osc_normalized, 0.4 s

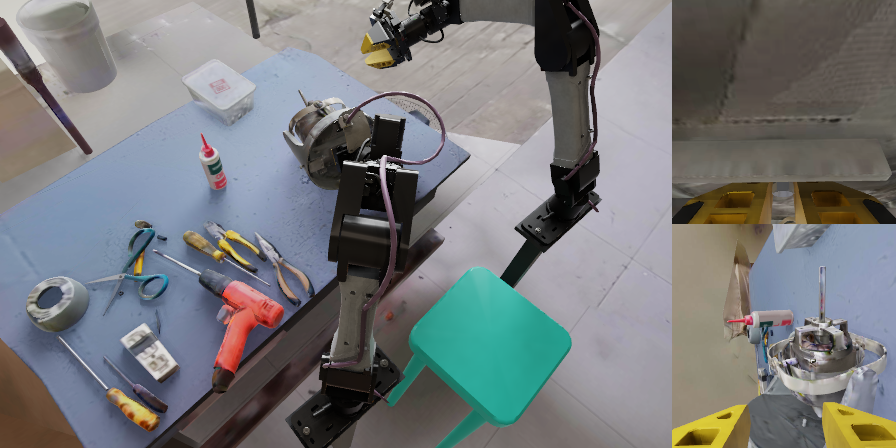R 509 -176 183, 33 87 -36, -3 -37 -93, 35. L 381 2 99, 85 -15 -51, -18 -98 -1, 10. Camera -120 439 840, 41 -35 -84, -63 -77 1

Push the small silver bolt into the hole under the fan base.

[0.000, 0.000, 0.000, 0.000, 0.000, 0.000, 0.27, -0.008, 0.011, 0.007, 0.011, -0.009, -0.001, 0.48]
